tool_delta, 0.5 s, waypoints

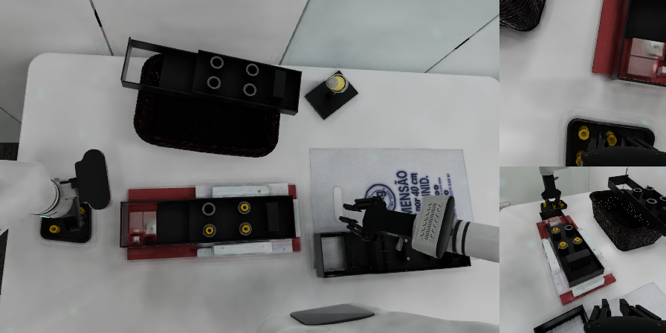R 305 750 78, -66 71 25, 35 0 94, 15. L -241 835 86, 1 100 0, 21 0 -98, 15. Camera 858, 13 97 22, 99 -14 0

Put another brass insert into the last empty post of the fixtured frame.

R500500500500500500501 L542510439500500498485
